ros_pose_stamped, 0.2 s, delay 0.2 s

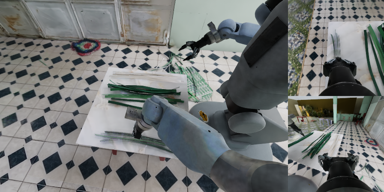R 302 -335 142, 79 21 -57, 27 -96 1, 103. L 538 209 37, 34 -1 -94, -3 -100 -1, 2. Camera 448 457 722, 7 -59 -80, -99 -13 0
right_pose: {position: {x: 0.3016, y: -0.3354, z: 0.1417}, orientation: {x: -0.878, y: -0.122, z: -0.460, w: 0.058}}
right_gripper: {position: 0.1034}
left_pose: {position: {x: 0.5379, y: 0.2089, z: 0.0371}, orientation: {x: 0.985, y: -0.016, z: 0.171, w: 0.000}}
left_gripper: {position: 0.0016}

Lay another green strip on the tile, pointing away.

left_pose: {position: {x: 0.5416, y: 0.2084, z: 0.0634}, orientation: {x: 0.984, y: -0.015, z: 0.176, w: 0.003}}
left_gripper: {position: 0.0000}
